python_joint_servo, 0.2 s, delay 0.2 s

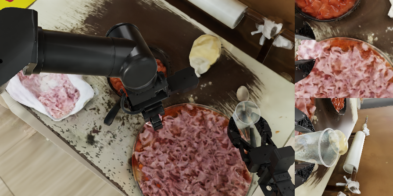R joints -27 -36 44 -91 -39 10 8, 584 -43 83, 69 67 -27, 69 -72 -1, 60. L joints 65 145 50 -93 128 54 19, 451 185 87, 8 -6 -99, -58 -81 0, 39. Camera 212 60 913, 32 19 -93, 52 -86 0
right.servo_j([-0.473, -0.624, 0.773, -1.592, -0.685, 0.176, 0.147])
right.gripper.move(0.060)
left.servo_j([1.127, 2.530, 0.869, -1.631, 2.241, 0.949, 0.338])
left.gripper.move(0.039)

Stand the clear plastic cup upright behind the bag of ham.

right.servo_j([-0.484, -0.631, 0.831, -1.631, -0.657, 0.163, 0.244])
right.gripper.move(0.057)
left.servo_j([1.267, 2.816, 0.902, -1.369, 2.337, 0.900, 0.360])
left.gripper.move(0.037)
